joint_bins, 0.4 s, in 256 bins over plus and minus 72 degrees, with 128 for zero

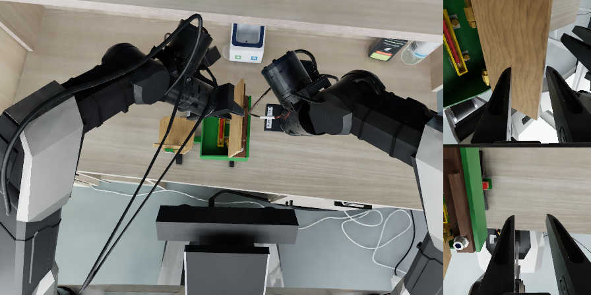R joints 40 110 -92 44 -20 36, 355 -128 226, 28 3 -96, -4 -100 -4, 27. L joints -38 124 -112 41 -24 -38, 361 -22 243, -2 -67 -74, -4 -74 67, 29. Camera 152 -2 830, 23 0 -97, 2 -100 0

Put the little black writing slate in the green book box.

128 128 128 128 128 128 66 130 126 126 133 127 130 80
